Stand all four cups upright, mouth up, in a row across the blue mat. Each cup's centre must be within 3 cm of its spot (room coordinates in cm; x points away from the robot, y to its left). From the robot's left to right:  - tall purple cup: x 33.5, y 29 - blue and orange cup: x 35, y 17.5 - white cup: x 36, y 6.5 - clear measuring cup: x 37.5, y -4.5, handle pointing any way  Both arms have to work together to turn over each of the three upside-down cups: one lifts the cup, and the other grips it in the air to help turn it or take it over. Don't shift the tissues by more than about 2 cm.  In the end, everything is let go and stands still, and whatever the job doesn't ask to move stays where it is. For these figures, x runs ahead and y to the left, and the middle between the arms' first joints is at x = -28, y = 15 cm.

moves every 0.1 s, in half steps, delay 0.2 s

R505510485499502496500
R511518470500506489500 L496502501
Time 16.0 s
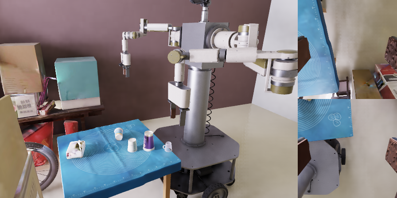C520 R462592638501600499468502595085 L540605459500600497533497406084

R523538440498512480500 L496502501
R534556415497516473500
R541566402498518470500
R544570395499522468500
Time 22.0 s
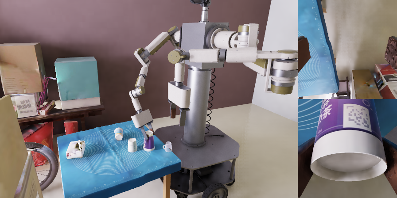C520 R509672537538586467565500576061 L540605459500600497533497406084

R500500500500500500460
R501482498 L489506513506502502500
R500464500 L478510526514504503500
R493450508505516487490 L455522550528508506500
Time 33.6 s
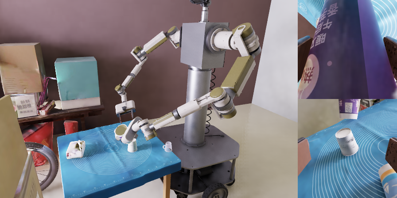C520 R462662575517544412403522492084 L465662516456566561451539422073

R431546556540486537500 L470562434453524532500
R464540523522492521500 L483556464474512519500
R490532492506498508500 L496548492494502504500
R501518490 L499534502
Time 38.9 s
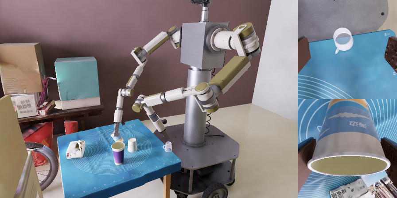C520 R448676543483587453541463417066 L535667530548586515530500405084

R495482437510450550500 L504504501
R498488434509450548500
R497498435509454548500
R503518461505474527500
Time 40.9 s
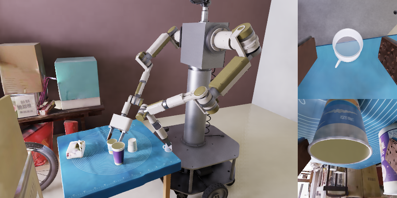C520 R450673530468579448585499447084 L539684533548586515530500405069

R510466527 L505512504
R507478517
R504488508
R499496502
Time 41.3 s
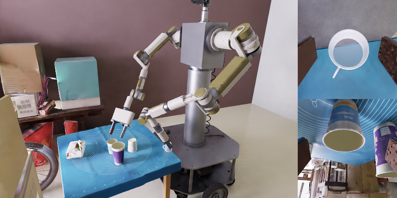C520 R452667534467579448584500446084 L540686534548586515530500405069

hold
hold
L500500500500500500460
L500500500500500500460
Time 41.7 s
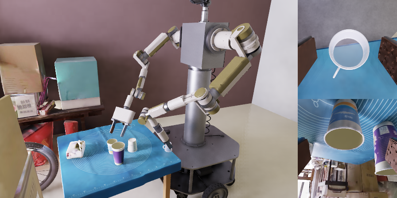C520 R452666534467579448584500446084 L540686534548586515530500405069

L500500500500500500460
L501500498500500500460
L500500500500500500460
L500500500500500500460
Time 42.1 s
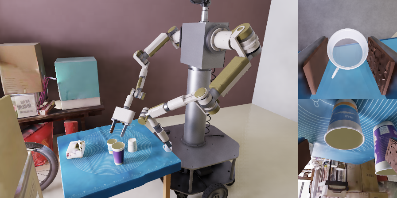C520 R452666534467579448584500446084 L540686534548586515530500405040

R505494504500506494500 L500482500
R510490508501512485500 L500466500
R521478514504522470500 L482444502514504509490
R531466521505530455500 L466424505528508518490
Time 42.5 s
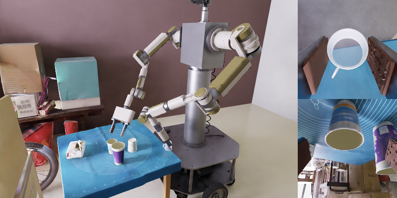C520 R454665536470582452579493439084 L540681535547587517529503404040

R531456521503534448500 L446434502540510531490
R529456527503538444500 L432448506551514541490
R529454527501538443500 L434456502550514545490
R528456529501538443500 L432460506548512549490
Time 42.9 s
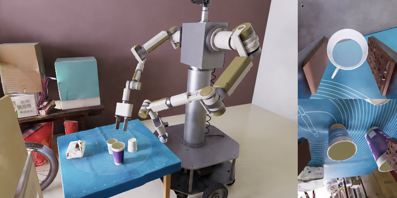C520 R462657542496591459551467420084 L527668538527586543513541410040

R525456530499536442500 L435464505543510551490
R521458531497536442500 L437466505539506552490
R518462534493536440500 L440468507534506552490
R519462536490536439500 L443468505531504551490
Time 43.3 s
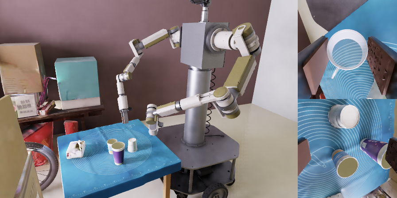C520 R469649548522588457513454412084 L513660540501574567486566426040

R516466540487538440500 L447470507527502550490
R514468539485536442500 L449474507523500548490
R516472533481532447500 L452472509519496547490
R513478528479532452500 L454474509518494545490
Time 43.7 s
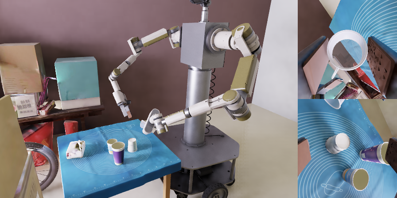C520 R473640556546563437461450423084 L498651543473551582451566443040

R516496510487520470500 L457476508517496542490
R515512493496506488500 L459478509514494539490
R512506489 L472486507510494527490
R503504497 L483492505505496515490
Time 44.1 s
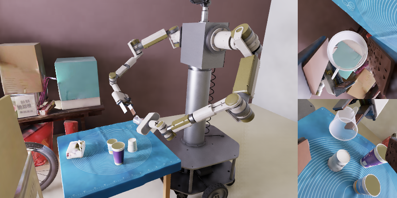C520 R476639558548548427443453432084 L489646543457532585434554447040

L491496501502498507490
hold
hold
hold
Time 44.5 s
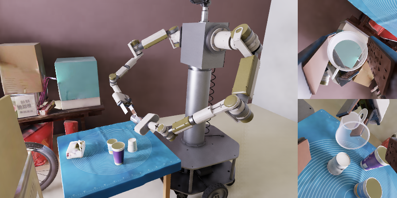C520 R476639557548548426443453432084 L487645544454527585432550447040

R507498487499500502489
R514498473499500502489
R525510460
R532524452
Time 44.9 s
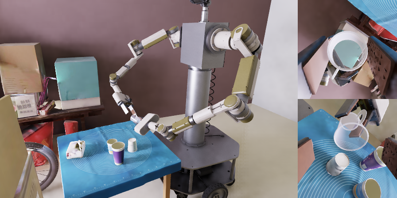C520 R478639554548548426443453433073 L487645544454527585432551447040

R529522461
R522516474
R511508487
R503502497
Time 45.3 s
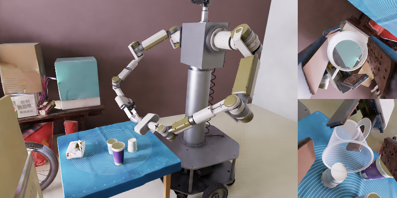C520 R483643546548548426443453433073 L487645544454527585432551447040

hold
hold
hold
R500500500500498500460
R500500500500498500460
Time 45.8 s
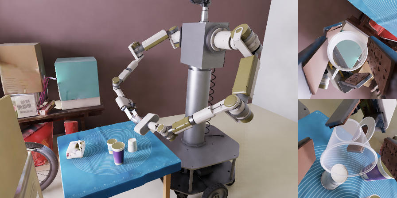C520 R483644546548548426443453433073 L487645544454527585432551447040

R499500497500500500460
R500500500500500500460
R500500500500500500460
R500500500500500500460
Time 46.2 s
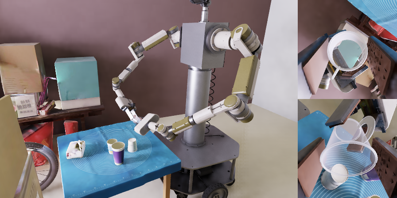C520 R483644546548548427444453432049 L487645544454527585432551447040

R500500500500500500504 L500500500500500500540
L500500500500500500540
R487506506504498508500 L507496486500500500534
R476514513507494515500 L516490472500500500507
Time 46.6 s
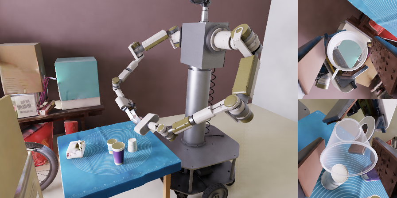C520 R483644546548549427444453432049 L488645544454527585432551447079

R450526527517486531500 L524490449496512501500
R425540537523480544500 L530490432490526499500
R413542541524478551500 L511506451472538494500
R407546546527476554500 L496518475460550492500
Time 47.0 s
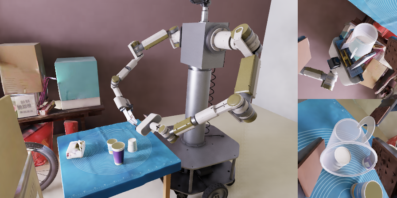C520 R471652553540570441467451419049 L494644534467533589426549455083

R406546545525474555500 L480520491451546493500
R408546544525472555500 L473522499443538493500
R409548546526472554500 L469520504438528495500
R410548545524470553500 L464522504436520501500
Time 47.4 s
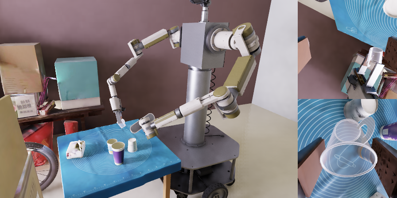C520 R449662564514592464504463407049 L491650531499567574416540462083

R412550545524470553500 L466524507437514505500
R412552545522470552500 L463526508437506511500
R424560541520472545500 L468528512443500516500
R434566536518476540500 L470530513451498519500
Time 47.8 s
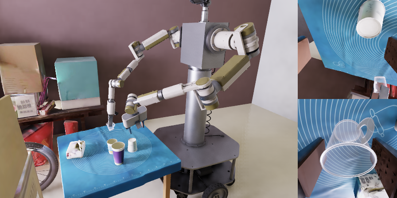C520 R428673574481596480536488408049 L484657530498594533413515453083

R467558520509486522500 L483532513473500512500
R497550508502496505500 L493534513492500504500
R502534501 L499522504
R504522499 L500504500
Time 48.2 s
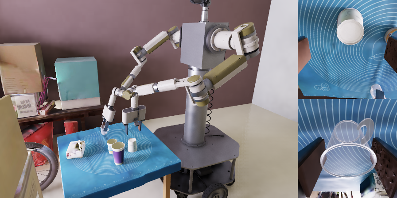C520 R422683578469594483546499411049 L481663532492598515413501451083

R503510499
hold
hold
hold
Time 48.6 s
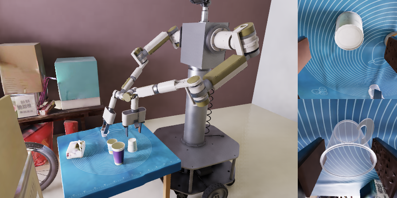C520 R422686578469594483546499411049 L481664532492599515413501451083

R500500500500500500536 L497510503
R500500500500500500536 L494520506
R502494501501500498517 L492544512
R504486501 L491566514
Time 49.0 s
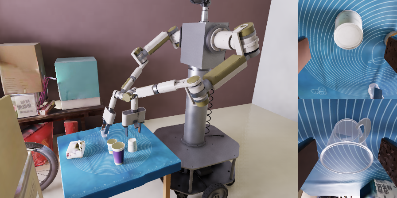C520 R422686578470594483546499411084 L479667533492598515413500451083

R508470501 L496566511
R510456508 L499560510
R511450510 L500544506
R514448515 L502530507
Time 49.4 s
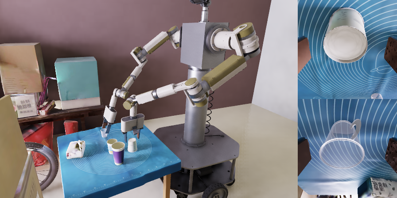C520 R425680578471594483546498411084 L478679534492599515413500451083

R509460512 L501514504
R503476510
R503488503
hold
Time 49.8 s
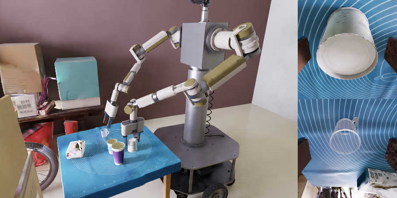C520 R428672580471594483546498411084 L478683535492599515413501451083

hold
hold
hold
L500500500499500502460
L501500498499500502460
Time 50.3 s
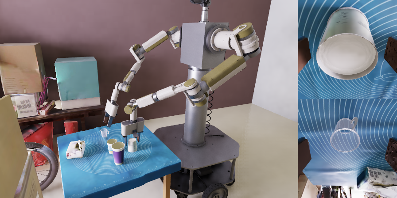C520 R428672580470594483546498411084 L478683535492599515413500451072

L499500502500500500460
L500500500500500500460
L501500498500500500460
L501500498500500500460
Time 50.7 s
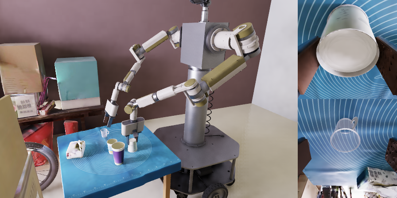C520 R428672580470594483546498411084 L478683536491598515413500451055

R506492494498502495500 L500482500
R515482486493502489500 L501466498
R532462471483506475500 L509444499511484493490
R544446458477510464500 L517428500524468485490
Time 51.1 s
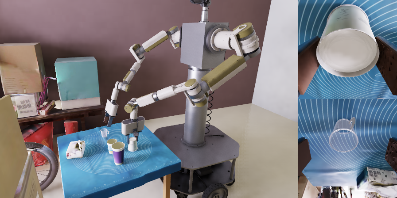C520 R429670578474595481545494411084 L478679536491598516413500451055

R548432455473514456500 L525436494533454478490
R554428455471516451500 L532450494538444471490
R554428460469518451500 L532458492539444469490
R555432464469518449500 L533460497541446468490
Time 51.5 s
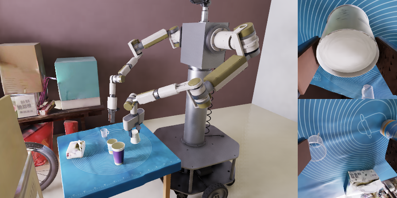C520 R442657568504593463528463411084 L484665537498593538436528428055

R552438472467516448500 L533464497541448463490
R555438475463516449500 L531468496539450461490
R552448478466514452500 L527470497539452461490
R552456480470510453500 L526472499541452457490
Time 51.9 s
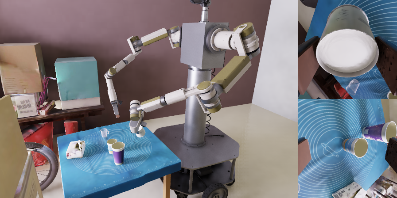C520 R455642561531572438497436424084 L490656538501576565480564426055

R538484477482506472500 L522474499540454453490
R522510474493502491500 L519476500540458453490
R514508486 L515480501541460451490
R503502497 L513482500541462449490
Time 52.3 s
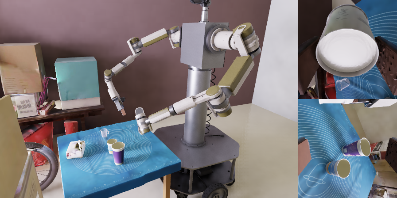C520 R463638557542554427478428434084 L495649539497552586529582451055

L508484503540466446490
L503484503541468444490
L499488504541472444490
L496490505541474444490
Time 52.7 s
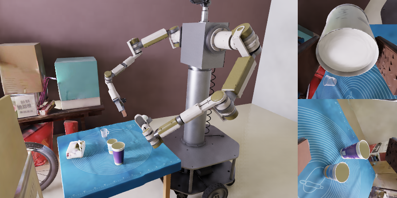C520 R463638556542554427478428434084 L497645539488525596571570491055

L489492507542474443490
L489496507542476441490
L484498509542480441490
L482500509542482443490
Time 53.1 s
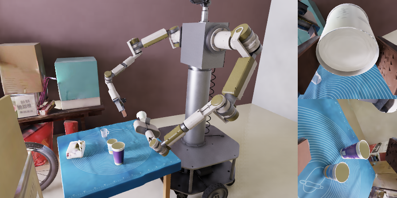C520 R463638556542554427478428434084 L494642539474501597593529524055

L476502508542482443490
L474502508542482441490
L471504511542484441490
L471506509544484441490
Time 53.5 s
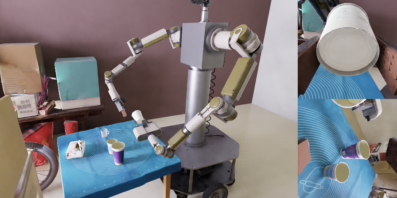C520 R463638556542554427478428434084 L489642540458486589589475538055

L467506510544482441490
L465506509544484441490
L468506508542484447490
L468508506541484451490
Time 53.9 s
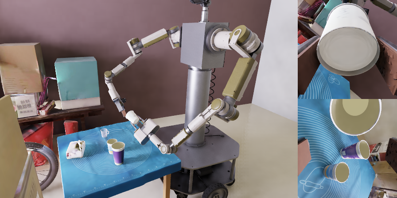C520 R463638556542554427478428434084 L480643543436481575556422528055

L477506505529488466490
L488502504516492480490
L496502501508496490490
hold
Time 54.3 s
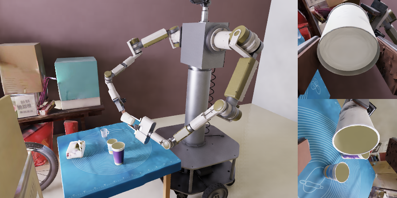C520 R463638556542554427478428434084 L476645544427484566535408516055

hold
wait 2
R505500487
R509500475501498498500
R520514462
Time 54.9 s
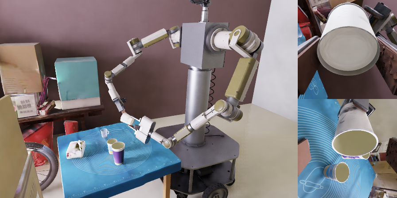C520 R464638555543554427478428434084 L476645544426484566534407516055

R526528452
R524524462
R518516474
R508508488
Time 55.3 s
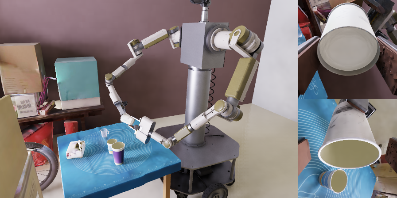C520 R468642546544553427478428434084 L476645544426484566534407516055

R503502497
hold
hold
R500500500500500500460
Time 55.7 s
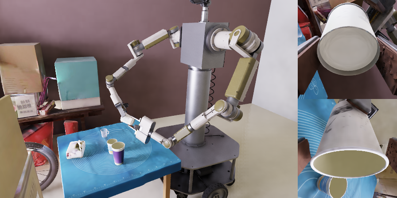C520 R469643546543553427478428434084 L476645544426484566534407516055

R500500500500500500460
R500502500500500500460
R500500500500500500460
R500500500500500500460
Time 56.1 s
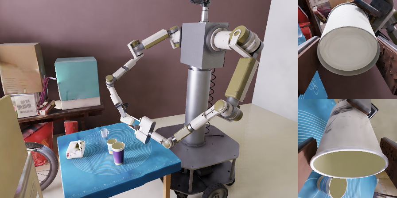C520 R469643545543553427478428434066 L476645544426484566534407516055

hold
R500500500500500500504 L500500500500500500530
L500500500500500500530
R494508500504496508500 L512502489500500500521
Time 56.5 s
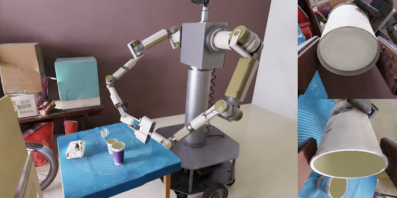C520 R469643545543553427478428434066 L476645544426484566534407516063

R487514502505494515500 L524504479
R472522501509482529500 L545508457
R456530504514472543500 L564508438
R444530503509466552500 L574496422
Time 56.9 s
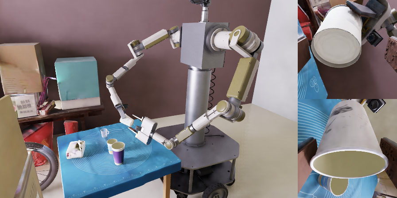C520 R464648547540565436498430428066 L483646537426483565534407515084

R440534508506462555500 L578484411
R444538510503462556500 L578478405
R445540512501462558500 L578474407
R450544514501464558500 L571476415
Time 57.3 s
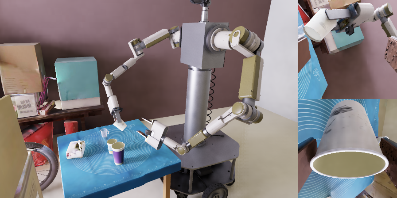C520 R452655548527580447542441431066 L498642521426483565534407515084

R454548516499462557500 L565478425
R459550515499462557500 L544486448
R461552514500464559500 L527494465
R471560511500466553500 L512496485
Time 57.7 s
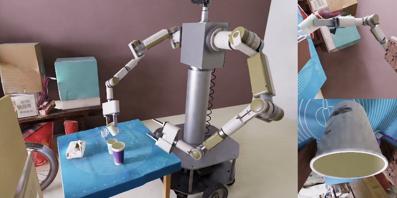C520 R440665551499587451584475453066 L511637506426484565534407516084

R476566508500468549500 L504500495
R490558505500484525500 L500500500
R503548503501498504500
R503530499
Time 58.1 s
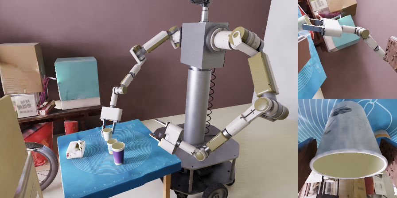C520 R435677553484585450595499469066 L512637505426484565534407515084

R505520498
R503510499
hold
hold
